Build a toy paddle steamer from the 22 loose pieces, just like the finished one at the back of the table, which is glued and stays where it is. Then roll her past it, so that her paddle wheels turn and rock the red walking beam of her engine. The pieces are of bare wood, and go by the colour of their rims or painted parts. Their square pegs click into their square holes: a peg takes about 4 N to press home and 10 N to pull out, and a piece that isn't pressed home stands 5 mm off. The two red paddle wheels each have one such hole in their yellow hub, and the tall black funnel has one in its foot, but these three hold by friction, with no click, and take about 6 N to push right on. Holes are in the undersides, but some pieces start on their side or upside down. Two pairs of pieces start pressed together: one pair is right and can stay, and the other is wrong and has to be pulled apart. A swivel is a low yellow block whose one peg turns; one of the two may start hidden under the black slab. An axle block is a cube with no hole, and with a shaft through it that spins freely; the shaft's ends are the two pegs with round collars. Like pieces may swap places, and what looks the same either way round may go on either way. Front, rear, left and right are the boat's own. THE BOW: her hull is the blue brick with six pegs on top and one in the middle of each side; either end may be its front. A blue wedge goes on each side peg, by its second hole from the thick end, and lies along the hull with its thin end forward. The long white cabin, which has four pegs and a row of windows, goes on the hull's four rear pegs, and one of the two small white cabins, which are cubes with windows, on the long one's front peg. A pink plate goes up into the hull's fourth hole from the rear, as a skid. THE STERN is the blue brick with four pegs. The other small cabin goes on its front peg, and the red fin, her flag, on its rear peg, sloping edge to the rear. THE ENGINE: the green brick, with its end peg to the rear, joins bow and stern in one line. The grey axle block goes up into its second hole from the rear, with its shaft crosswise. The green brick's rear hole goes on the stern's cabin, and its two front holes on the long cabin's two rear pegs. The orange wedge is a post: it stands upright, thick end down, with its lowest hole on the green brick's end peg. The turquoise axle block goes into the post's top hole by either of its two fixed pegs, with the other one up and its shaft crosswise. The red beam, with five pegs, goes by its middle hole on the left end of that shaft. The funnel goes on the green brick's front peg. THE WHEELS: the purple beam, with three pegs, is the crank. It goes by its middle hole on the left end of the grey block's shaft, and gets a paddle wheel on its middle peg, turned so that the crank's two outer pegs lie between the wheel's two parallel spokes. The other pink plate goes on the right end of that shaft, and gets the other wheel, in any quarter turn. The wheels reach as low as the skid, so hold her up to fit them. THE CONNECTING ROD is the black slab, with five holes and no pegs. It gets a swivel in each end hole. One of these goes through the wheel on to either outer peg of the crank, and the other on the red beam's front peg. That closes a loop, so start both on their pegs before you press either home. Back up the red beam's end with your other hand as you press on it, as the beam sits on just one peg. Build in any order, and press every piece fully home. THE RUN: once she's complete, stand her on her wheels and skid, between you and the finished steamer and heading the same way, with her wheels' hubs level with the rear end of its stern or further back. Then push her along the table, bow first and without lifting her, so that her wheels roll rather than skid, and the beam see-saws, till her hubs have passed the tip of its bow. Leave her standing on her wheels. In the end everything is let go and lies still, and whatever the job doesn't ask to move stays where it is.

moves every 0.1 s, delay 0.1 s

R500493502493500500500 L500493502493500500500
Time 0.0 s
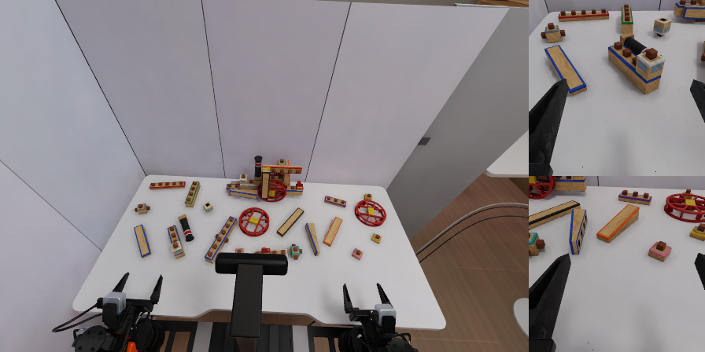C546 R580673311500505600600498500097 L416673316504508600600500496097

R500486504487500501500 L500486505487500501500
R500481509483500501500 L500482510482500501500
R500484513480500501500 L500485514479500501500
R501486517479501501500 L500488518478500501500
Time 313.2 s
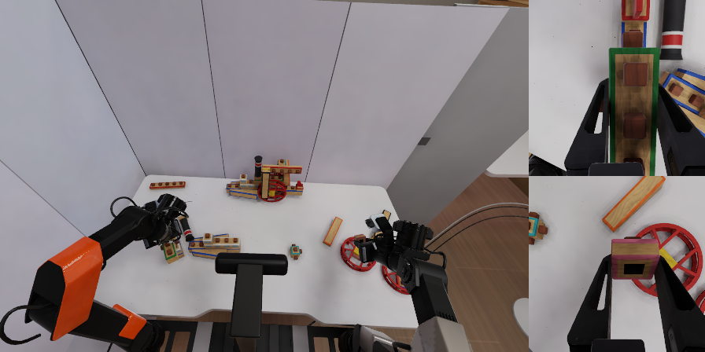C546 R581658338484571569597500523031 L424673346476589539587501550032

L510502490503501499490
L507505491
L506509492
L506512490
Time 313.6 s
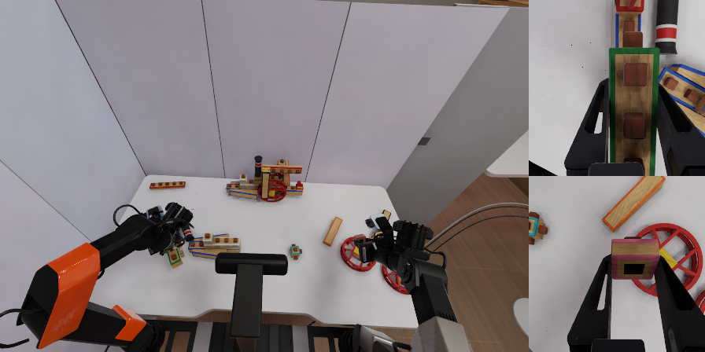C546 R581658338484571569597500523031 L426673344475586546586498551032

L506514489497501499490
L505516488495501499490
L504519488493502500490
L503522488492502501490
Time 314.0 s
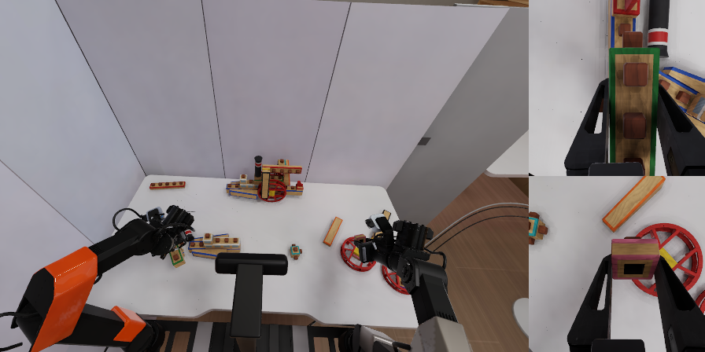C546 R581658338484571569597500523031 L428673345477584550586494551032

L501524487491502502490
L498524485490502503490
L494524482488501504490
L491524481487500506490
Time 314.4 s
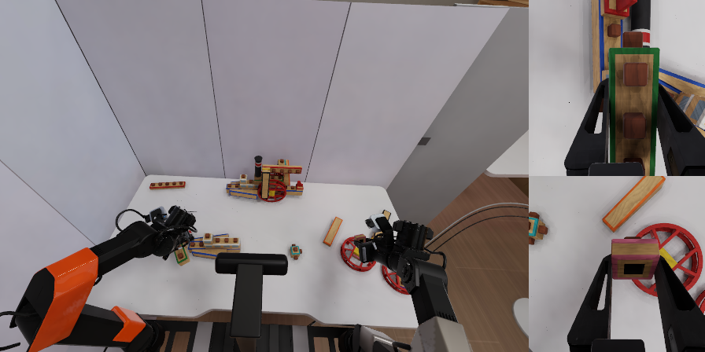C546 R581658338484571569597500523031 L431673347481582554586487549032

L490523480487500506490
L490523480487501506490
L489523480487501506490
L489523480487501506490
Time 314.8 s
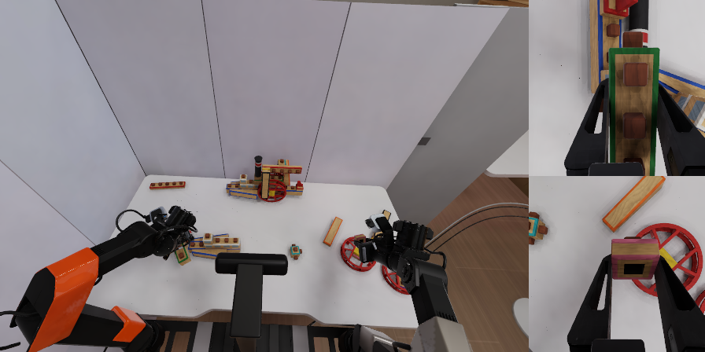C546 R581658338484571569597500523031 L432673347482582554586486549032

L488523479486501507490
L488523479486500507490
L488523479486500507490
L488523479486500507490
L487522478486500507490
L487522478487500507490
L500500500500500500490
hold
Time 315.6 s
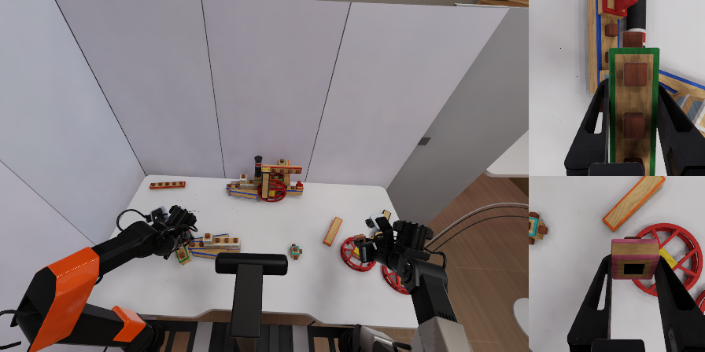C546 R581658338484571569597500523031 L432673347483582554586486549032

L499502498
L498501496
L497501496
L497501496
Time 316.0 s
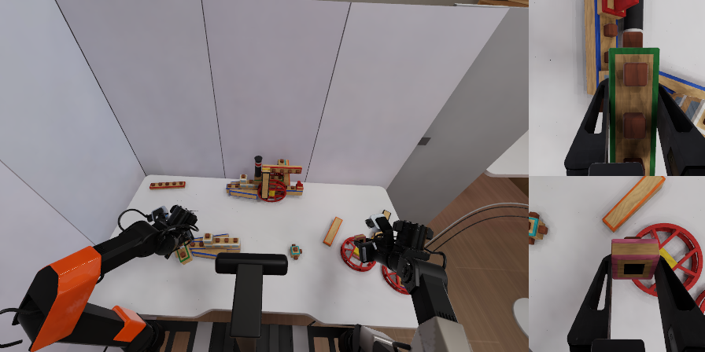C546 R581658338484571569597500523031 L433674348483582554586485549032

L495493488495500502490
L493484481491501504490
L496493483492502503490
L501502492497501500490
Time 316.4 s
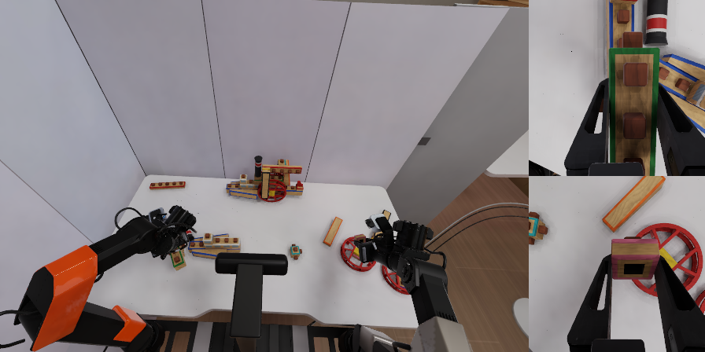C546 R581658338484571569597500523031 L430672342478586546587496549032

L501509493497501500490
L501509496
L502507499
L503505501
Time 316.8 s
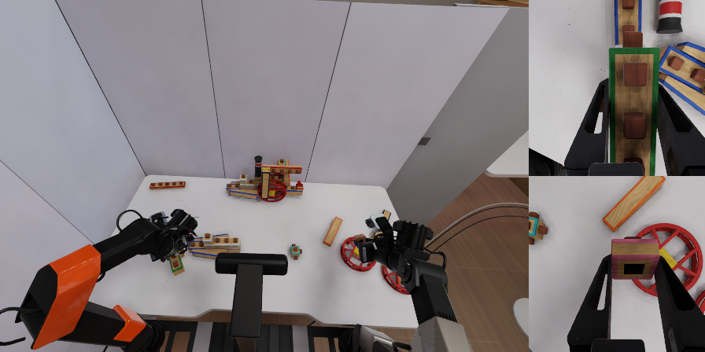C546 R581658338484571569597500523031 L429676339477588541587500549032

L503504502
L502503502
L500503503502500499490
L500502504
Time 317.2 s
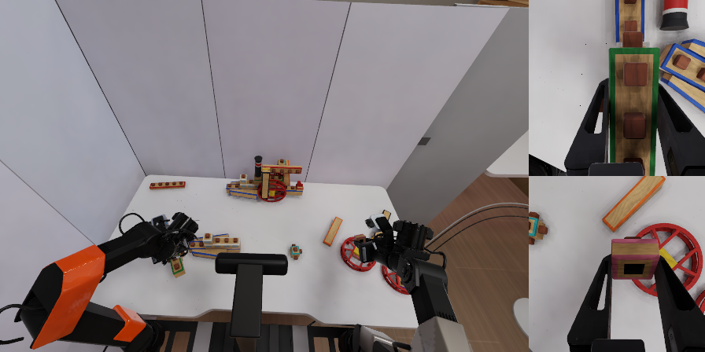C546 R581658338484571569597500523031 L429680339477588541587501549032

L501500504
L501498503
L501496503
L501495504
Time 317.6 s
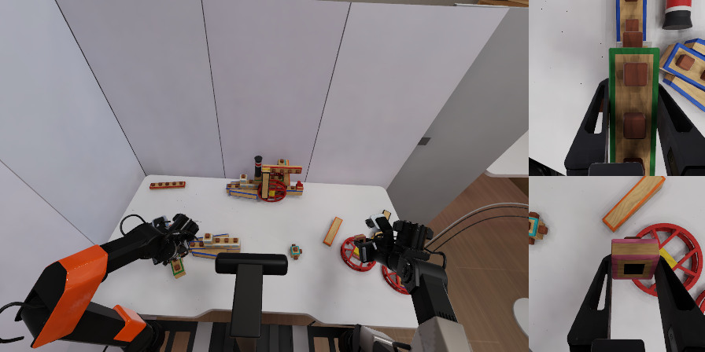C546 R581658338484571569597500523031 L429681339476588541587501549032

L501495504
L501495504
L501497502
L501497502
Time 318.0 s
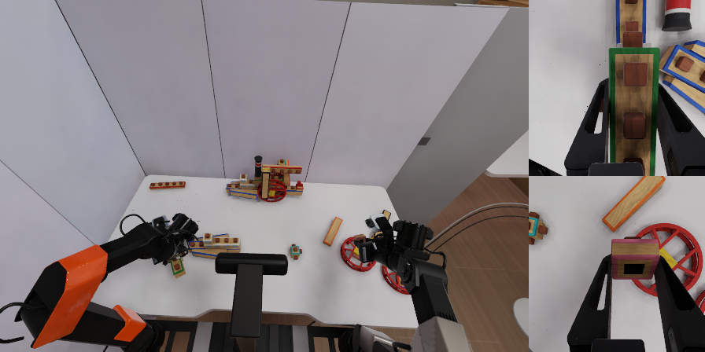C546 R581658338484571569597500523031 L429681339477588541587500549032

L501498501
hold
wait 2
L501501503502499501490
L501501506503498502490
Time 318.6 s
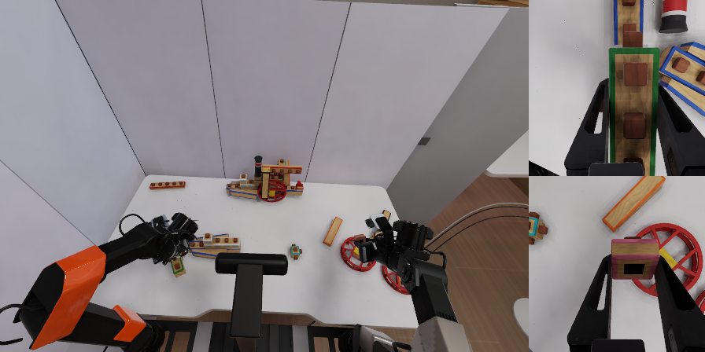C546 R581658338484571569597500523031 L429680340477587543587499549032

L501502505501499502490
L501503501
L500503500
hold
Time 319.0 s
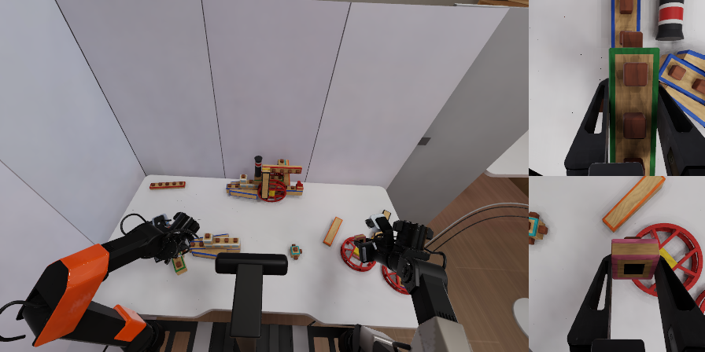C546 R581658338484571569597500523031 L429680341475586544586499550032

hold
L500502499
L500502499
L500504500
L500505500
L500506500
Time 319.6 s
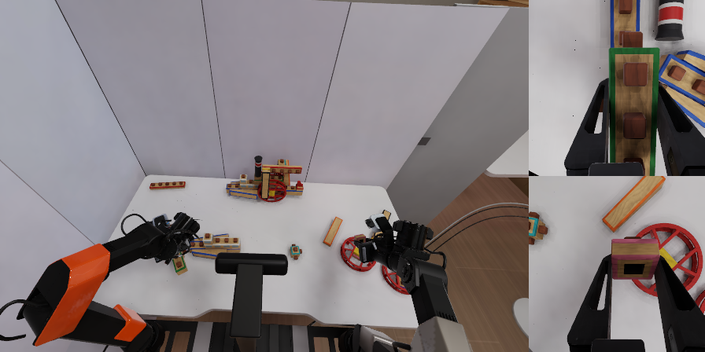C546 R581658338484571569597500523031 L429681341475586544586499550032

L499506500
L499504499
L500503499
L500504499
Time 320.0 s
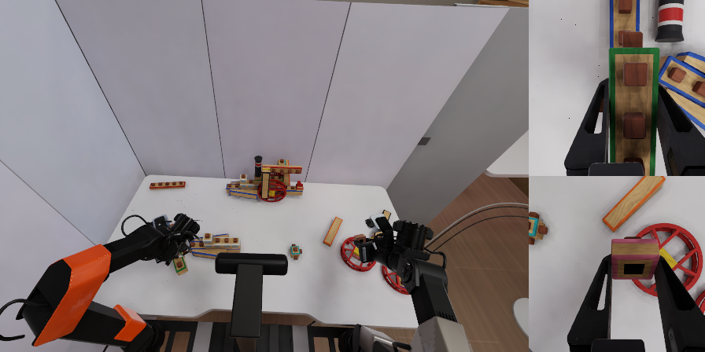C546 R581658338484571569597500523031 L429682342476586545586498550032

L499504499
L499504499
L500503499
L500503499
L500503499
L500504499
L500503499
L500503499
L500503499
L500504498
L500503498
L499503497498500501490
L498502497
L498502497498500502490
L498504497
L498506497
L498505497
L498505497
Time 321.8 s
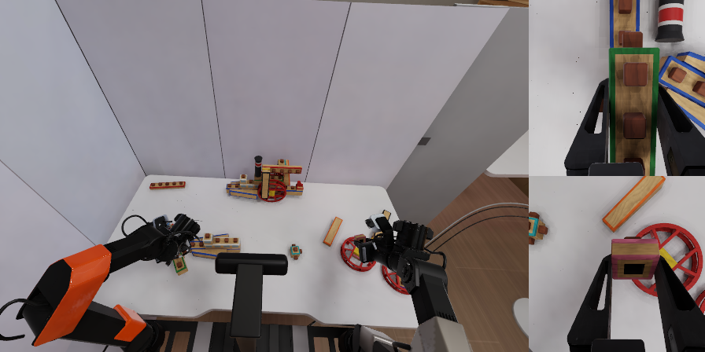C546 R581658338484571569597500523031 L429682342475586545587499550032

L499505497
L499505497
L499505497
L498505497
L498505497
L499505497
L498505497
L499505497
L499505497
L499505497
L498505497
L498504496497500501490
L497504496497500501490
L497503495497500501490
L497502495496499501490
L497504495496499501490
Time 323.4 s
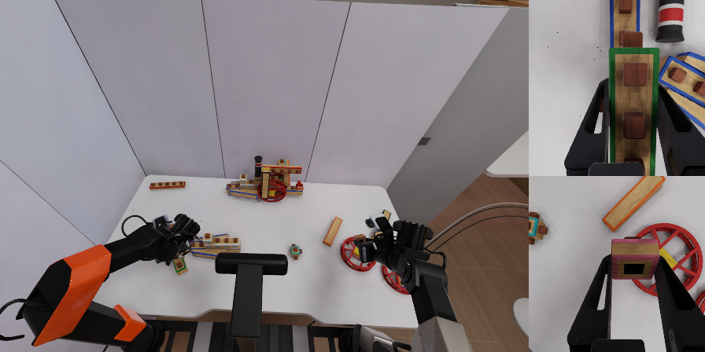C546 R581658338484571569597500523031 L429682341475586544587500550032

L498504499
L499502500
L498501499
L498501499
